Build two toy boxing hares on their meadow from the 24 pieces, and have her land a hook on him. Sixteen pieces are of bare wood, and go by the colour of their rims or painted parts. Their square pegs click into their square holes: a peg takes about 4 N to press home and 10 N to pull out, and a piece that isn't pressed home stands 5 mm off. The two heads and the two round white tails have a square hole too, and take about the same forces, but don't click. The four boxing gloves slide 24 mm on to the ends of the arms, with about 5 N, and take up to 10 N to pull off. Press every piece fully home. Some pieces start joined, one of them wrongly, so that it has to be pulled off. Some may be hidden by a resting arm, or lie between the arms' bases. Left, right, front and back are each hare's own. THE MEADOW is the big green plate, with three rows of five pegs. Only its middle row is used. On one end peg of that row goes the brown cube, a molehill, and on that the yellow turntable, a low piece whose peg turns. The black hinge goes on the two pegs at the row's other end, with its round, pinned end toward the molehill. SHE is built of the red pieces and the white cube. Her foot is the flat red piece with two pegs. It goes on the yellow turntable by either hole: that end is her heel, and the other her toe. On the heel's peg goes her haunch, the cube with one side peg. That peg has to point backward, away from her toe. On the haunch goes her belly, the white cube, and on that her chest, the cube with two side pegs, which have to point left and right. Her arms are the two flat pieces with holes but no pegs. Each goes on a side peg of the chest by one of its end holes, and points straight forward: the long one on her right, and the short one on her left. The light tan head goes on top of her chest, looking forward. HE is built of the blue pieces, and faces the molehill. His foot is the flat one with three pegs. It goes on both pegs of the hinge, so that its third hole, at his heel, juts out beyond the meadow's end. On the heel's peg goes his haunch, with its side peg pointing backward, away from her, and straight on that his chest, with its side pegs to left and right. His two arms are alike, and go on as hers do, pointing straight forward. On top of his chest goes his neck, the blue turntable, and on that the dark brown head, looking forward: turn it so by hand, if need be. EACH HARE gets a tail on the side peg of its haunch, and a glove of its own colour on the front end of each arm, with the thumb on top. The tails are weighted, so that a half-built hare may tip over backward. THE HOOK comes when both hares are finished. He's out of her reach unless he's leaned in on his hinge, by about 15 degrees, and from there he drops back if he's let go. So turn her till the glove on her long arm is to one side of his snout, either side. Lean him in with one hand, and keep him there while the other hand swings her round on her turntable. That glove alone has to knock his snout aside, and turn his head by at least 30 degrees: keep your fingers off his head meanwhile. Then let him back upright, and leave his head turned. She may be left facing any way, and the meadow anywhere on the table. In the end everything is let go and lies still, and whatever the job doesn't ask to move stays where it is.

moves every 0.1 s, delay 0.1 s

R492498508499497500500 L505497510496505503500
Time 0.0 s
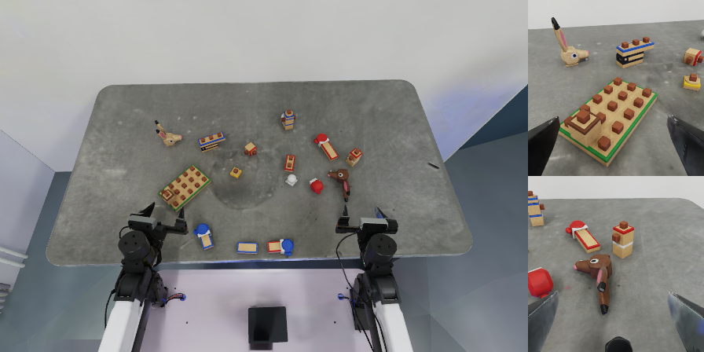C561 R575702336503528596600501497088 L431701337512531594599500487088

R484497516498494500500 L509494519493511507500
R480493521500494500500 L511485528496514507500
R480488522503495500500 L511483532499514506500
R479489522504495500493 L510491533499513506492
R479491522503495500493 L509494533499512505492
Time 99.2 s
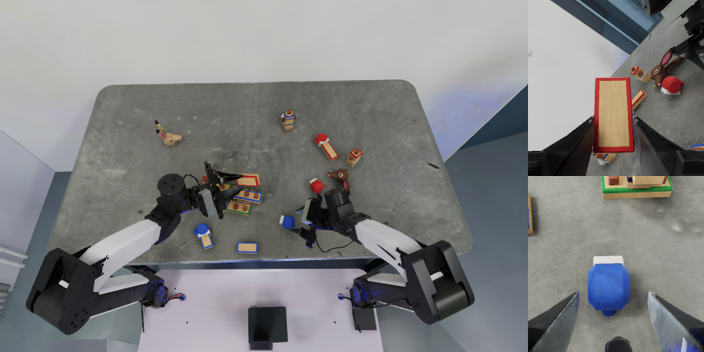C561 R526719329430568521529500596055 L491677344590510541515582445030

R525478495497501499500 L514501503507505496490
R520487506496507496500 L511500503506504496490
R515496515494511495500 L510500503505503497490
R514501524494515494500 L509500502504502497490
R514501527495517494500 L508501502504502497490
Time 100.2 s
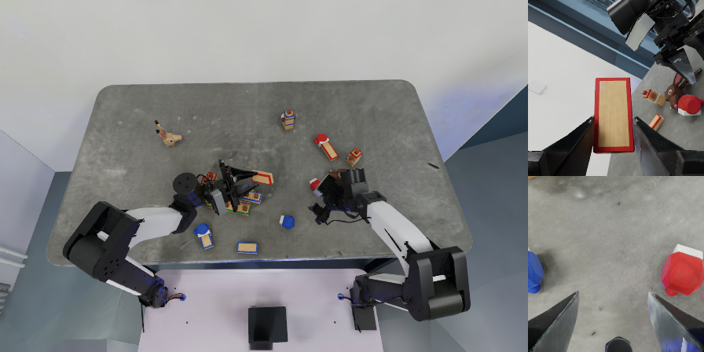C561 R543715345452581534563504578055 L500678347595497531517588457030

R512499521499515497500 L501503500
R510498518499512498500 L500503500
R506498513500508499500 L500502500
R505498511501507499500 L500502500
R505497511501507499500 L500502500
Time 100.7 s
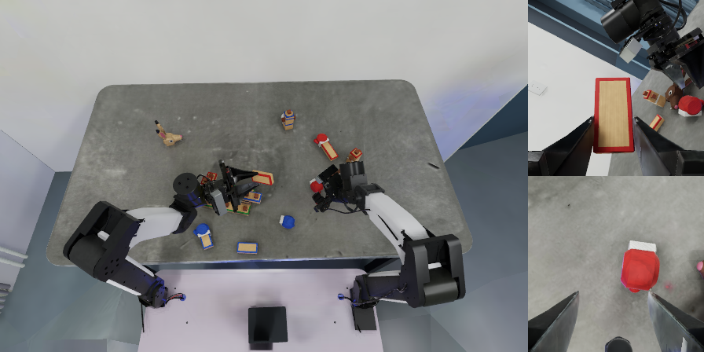C561 R548715353463584540576503565055 L500678347595497531517589457030

R504497511501506499500 L500502500
R504497510501505500500
R504498509500505500500
R504497509501506499500
R503497508501505499500
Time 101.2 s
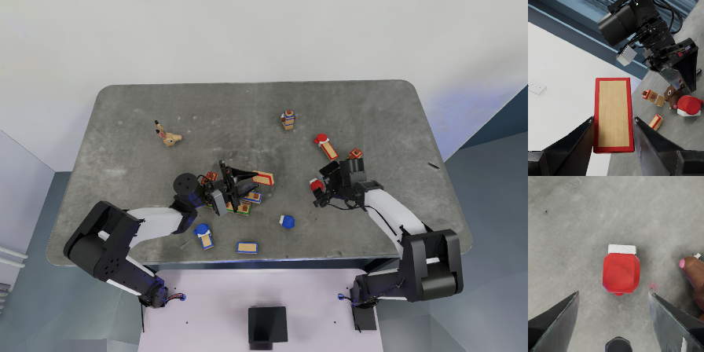C561 R550715356469585543582501558055 L500678347595497531517588456030

R501497506
R499497504
R498498502
R498497502
R499498502
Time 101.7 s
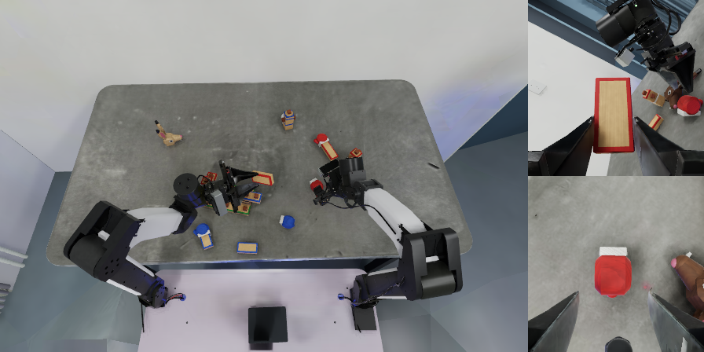C561 R551715358471585544584500555055 L500678347595497531517588456030

R500499501
R500499501
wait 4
R496510505
R493520510
R492521512
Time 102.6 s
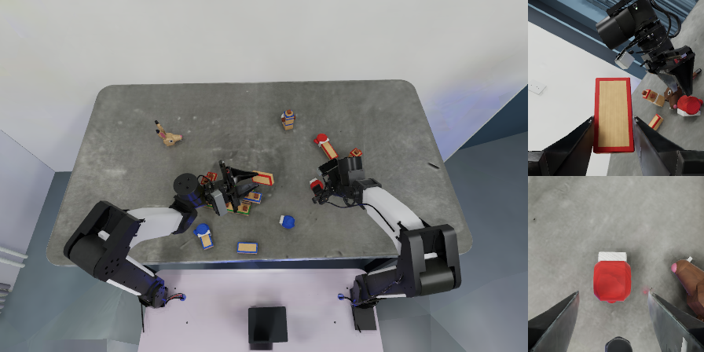C561 R550717359470585544583500555055 L500678347595497531517588456030

R494518510
R495513507
R496510505
R498506502500500500491
R500504500499500500491
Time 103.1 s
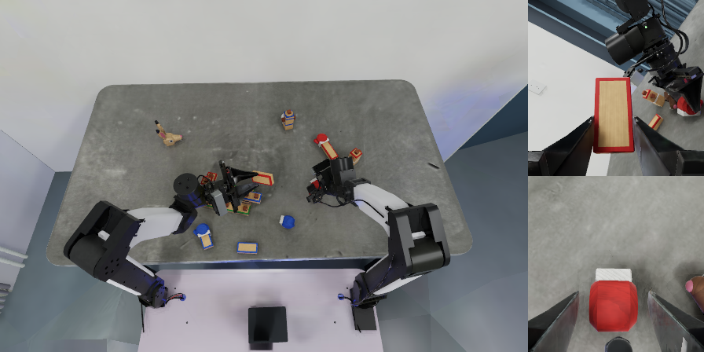C561 R547724363470585544583500555054 L500678347595497531517588456030

R500502499499500500460
R500501499500500500460
R500501499500500500467
R500500499500500500467
R500501499500500500467
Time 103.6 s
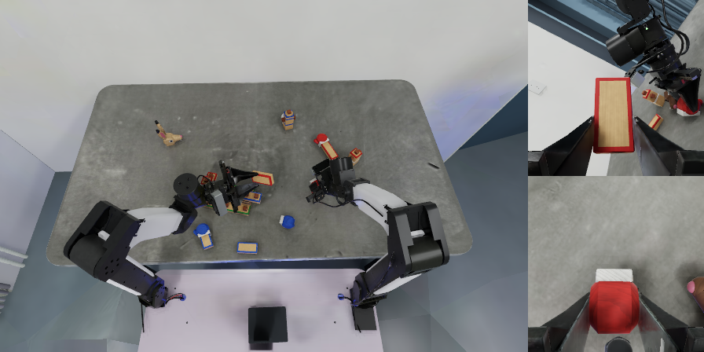C561 R547724363470585544583500555034 L500678347595497531517588456030

hold
R500490499
R500479499
R497465499499499501490
R495458498
R481455489496492504490
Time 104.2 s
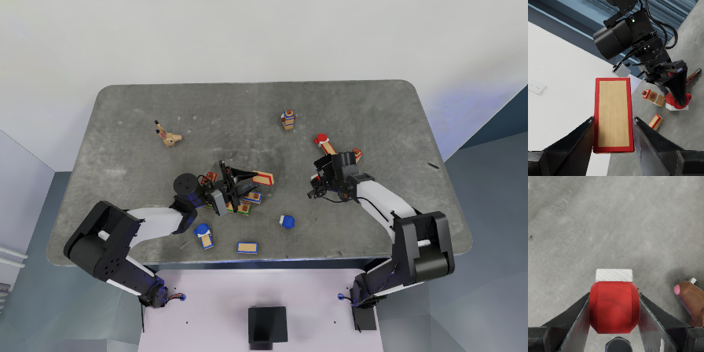C561 R547714364470584545583500555034 L500678347595497531517588456030

R469456481494487508490
R463457473492484510490
R464456470493484509490
R468456466493484509490
R471455464493484509490
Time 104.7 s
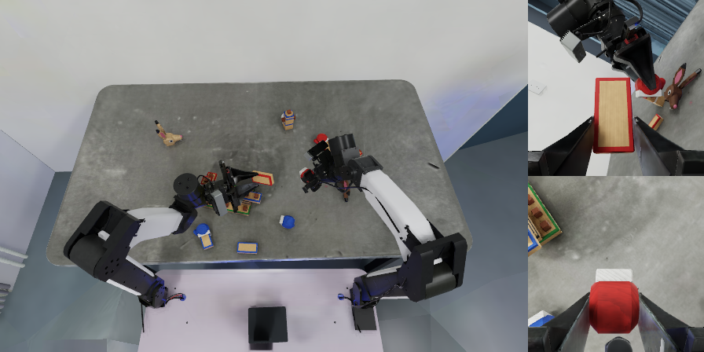C561 R533692355452582531570514570034 L500678347595497531517588456030

R474456460493484509490
R476456458493485509490
R478468467494488507490
R480480479495492505490
R487491488497495503490
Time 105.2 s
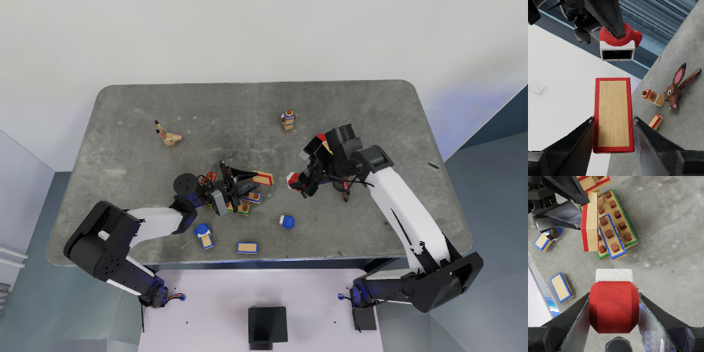C561 R521673340437577513552528581034 L500678347595497531517588456030

R488498497498498502490
R488501501
R487502504
R490501504
R492501505
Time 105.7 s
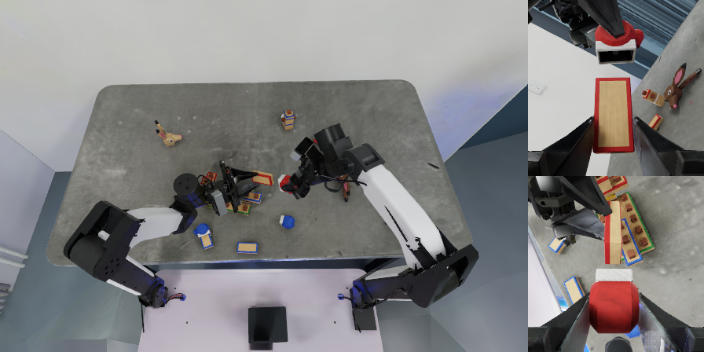C561 R516673339436576509549532581034 L500678347595497531517588456030

R493501504
R495500503
R495499503
R494500504
R494500503
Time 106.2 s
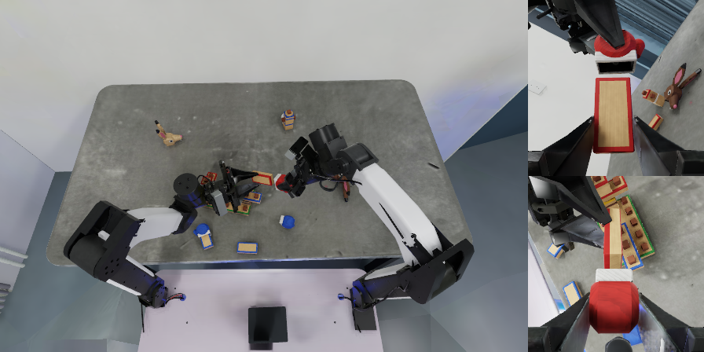C561 R513674340436576509549532581034 L500678347595497531517588456030

R496499502
R498498501
R499499501
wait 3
R498500502501500501490
R496501503502500502490
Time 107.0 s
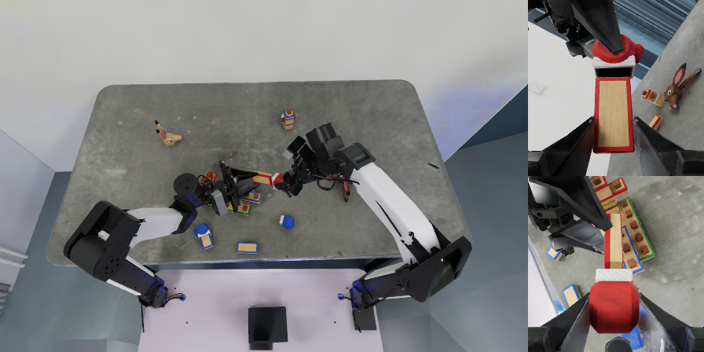C561 R512674341435576510549531581034 L500678347595497531517588456030

R497501502
hold
hold
hold
R500501498
hold
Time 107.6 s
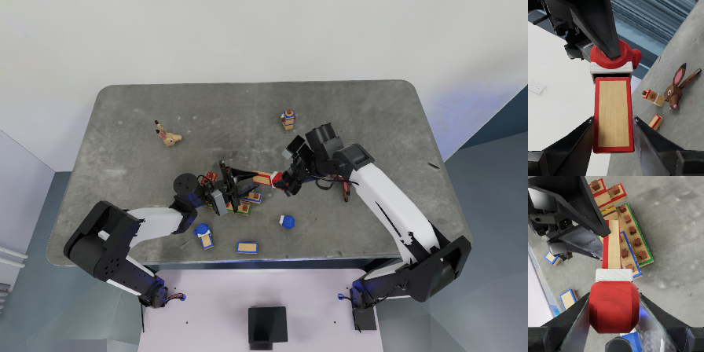C561 R511674342434575511549530582034 L500678347595497531517588456030

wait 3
R498501500
R496501502500501500490
R495502502
R497503503
R497503504
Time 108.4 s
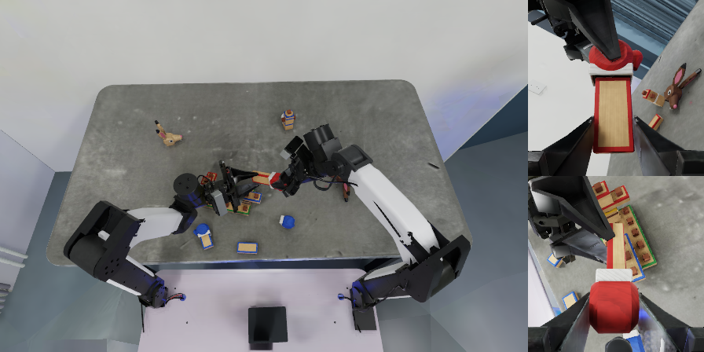C561 R510674342434574511548531582034 L500678347595497532517588456030

R496503503
R495503503
R495502504
R497501503
R499500502
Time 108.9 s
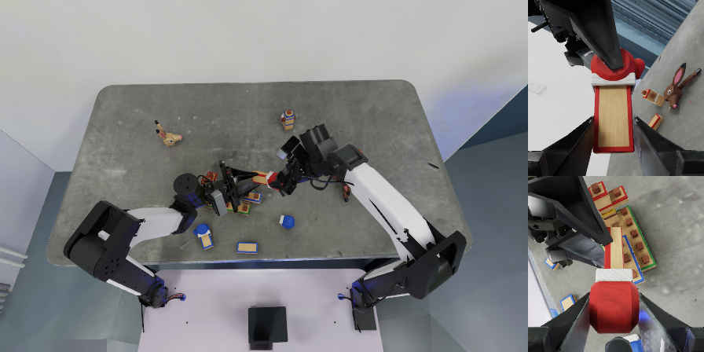C561 R508676343434574511549531581034 L500678347595497532517588456030

hold
hold
hold
R494502503
R489504505
R487504506501499502490 L505495494501503499490
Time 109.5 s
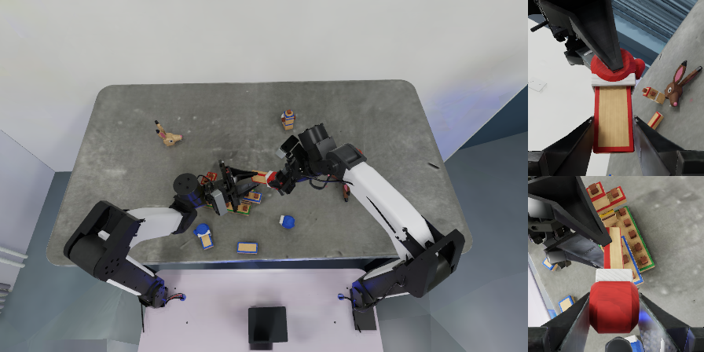C561 R508676344435575512550531581034 L500679347594498533518588456030

R486502505502498503490 L509490488503506498490
R492500504502499503490 L506492491502504498490
R492499504502499503490 L507491490503505498490
R491499504502498503490 L508490488503506498490
R492499503501498503490 L508490487503507498490
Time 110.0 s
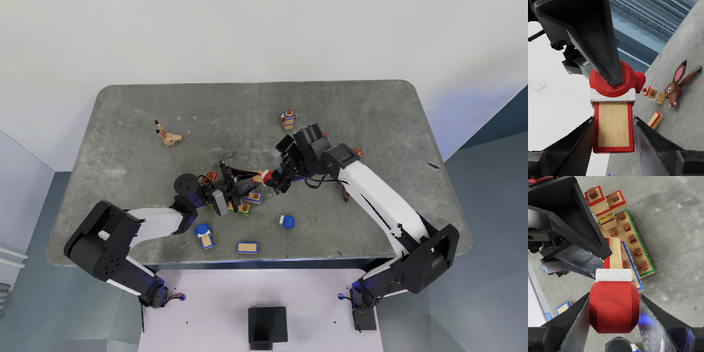C561 R505677345435575512549530581034 L500679347594498533518588456030

R492499503501498503490 L508490487503507498490
R494497501501498503490 L507491489503506498490
R496497500501499502490 L505492491502505498490
R498497499 L504493493502504498490
R499497498500499501490 L502495495501503498490
R501499497 L500497497
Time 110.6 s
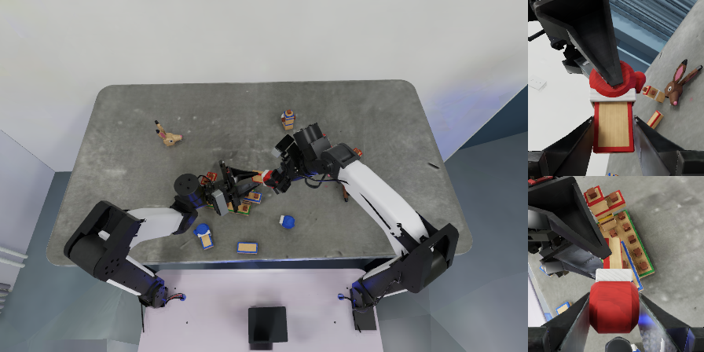C561 R505677345435575512550530581034 L500679347594498534518588456030

R502500497499500500490 L499499499500502500490
R502500498
R502501499
hold
R502501500
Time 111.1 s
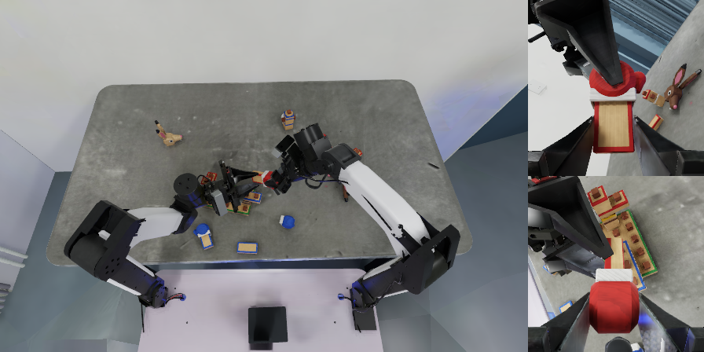C561 R505677344434574511549531581034 L500678347595497531517588456030

R502501500
R502501500
R502501500
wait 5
R500501500500500500523
R500501499500500500523
